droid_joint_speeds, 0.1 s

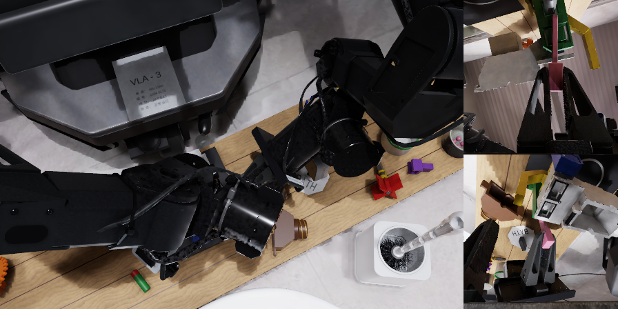R joints 53 128 -103 33 -28 105, 278 25 303, -7 11 -99, -87 -49 1, 100. L joints -20 126 -28 -80 -35 -107, 256 88 262, 19 -81 -56, 97 4 26, 11. Camera 427 4 912, -33 12 -94, 34 94 0

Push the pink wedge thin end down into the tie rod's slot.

[0.00, 0.00, 0.00, 0.00, 0.00, 0.00, 0.00, 0.02, 0.05, -0.04, -0.01, -0.01, 0.01, 1.00]
